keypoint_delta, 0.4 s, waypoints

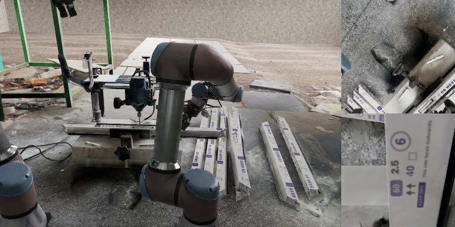R 49 623 1321, -50 86 1, -3 0 -100, 41. L -351 58 1037, 25 96 9, -60 8 79, 87. Camera 772, 1 37 93, 100 -1 0

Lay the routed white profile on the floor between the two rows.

R628500496500500460502501540 L500500500497500504503500496
